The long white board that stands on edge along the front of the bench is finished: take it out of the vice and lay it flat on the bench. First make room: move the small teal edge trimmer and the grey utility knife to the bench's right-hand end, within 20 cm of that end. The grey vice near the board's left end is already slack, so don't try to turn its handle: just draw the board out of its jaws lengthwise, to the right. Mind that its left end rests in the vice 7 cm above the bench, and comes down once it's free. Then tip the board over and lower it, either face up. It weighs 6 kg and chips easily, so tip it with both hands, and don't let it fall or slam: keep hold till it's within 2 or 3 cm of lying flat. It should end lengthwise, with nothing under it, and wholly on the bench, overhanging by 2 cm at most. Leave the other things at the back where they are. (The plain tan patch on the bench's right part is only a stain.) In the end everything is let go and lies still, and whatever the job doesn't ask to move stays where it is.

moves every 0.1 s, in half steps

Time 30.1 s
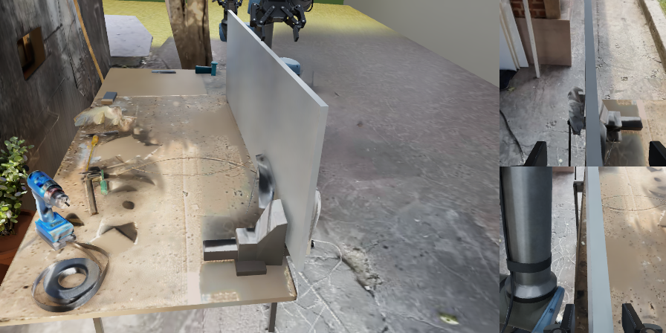C532 R487600744512572432401500483044 L526573516512567426401500484087

R502516479
R503518478
R503518475
R504520473
R503516478
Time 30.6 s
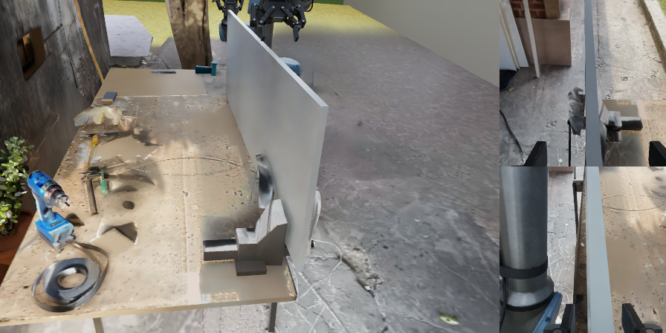C532 R487605739512572432401500483044 L526573516512567426401500484087

R501512484
R501510488
R501506491
R500504493
R501502496498500499460
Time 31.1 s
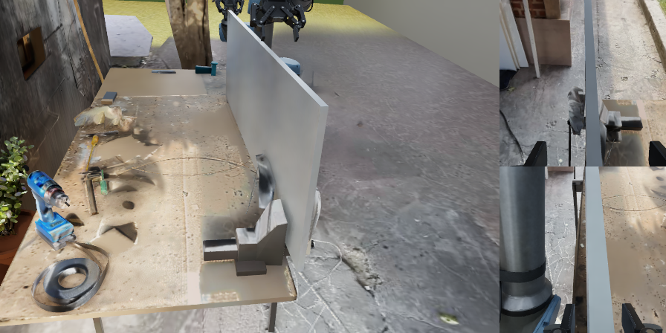C532 R487606736512572432401500483044 L526573516512567426401500484087

R501502498498500499460
R500502500500500500460
R500504500502500501474
R500502500502500501483
R500502500500500500483
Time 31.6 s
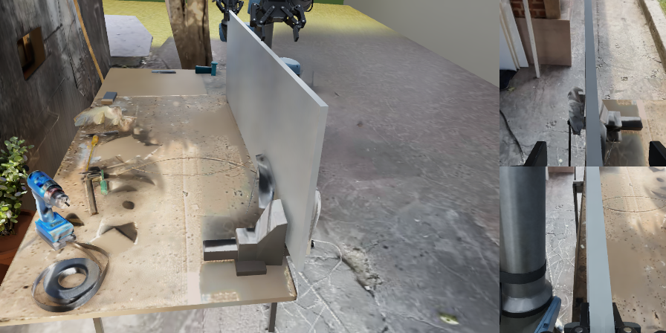C532 R488606736512572431402500483018 L526573516512567426401500484087

R500502500500500500483
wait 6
R502500501
R500500500
R500496500
R500494500
R500490500
R500486500
R501484498
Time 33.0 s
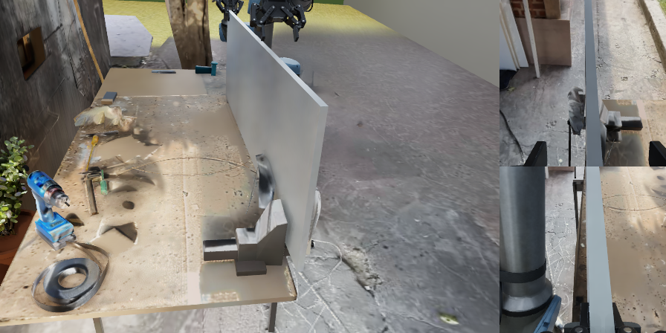C532 R487606736512573432402500483018 L526573516512567426401500484087

R501480498
R501478496
R501476496
R502474494498500499490
R502476494
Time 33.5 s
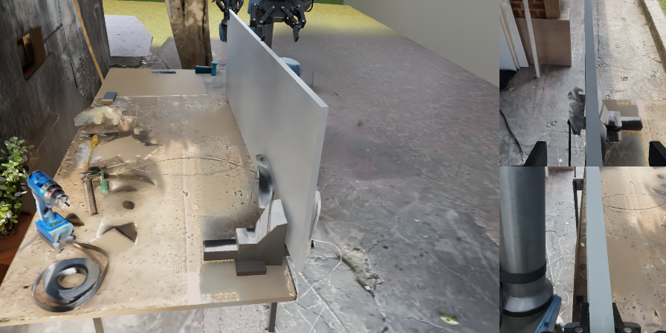C532 R487605736512573433401500483018 L526573516512567426401500484087

R502474494
R503476495
R502476497
R502476497497500501490
R500478500
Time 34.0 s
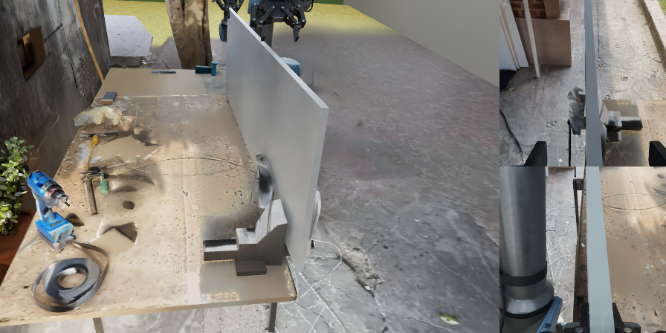C532 R488603735512574434401501483018 L526573516512567426401500484087

R501478503
R500482507
R499482512
R498482511
R498480511
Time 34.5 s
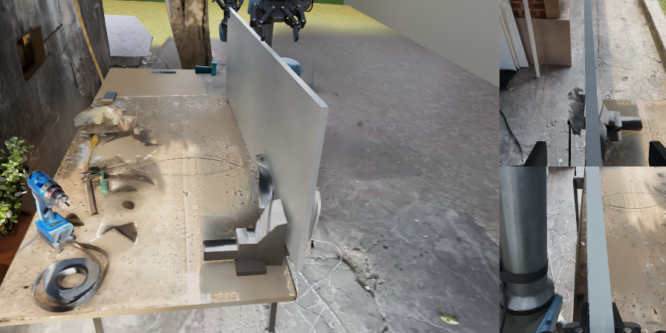C532 R488603737512574434401501483018 L526573516512567426401500484087

R498480511
R498480511
R497480508
R498480506
R499480509
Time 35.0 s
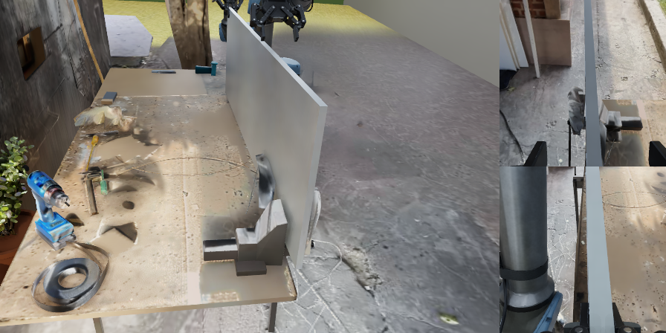C532 R487603738512574434401501483018 L526573516512567426401500484087

R499480509
R499480509
R497480508
R497480508
R497480508
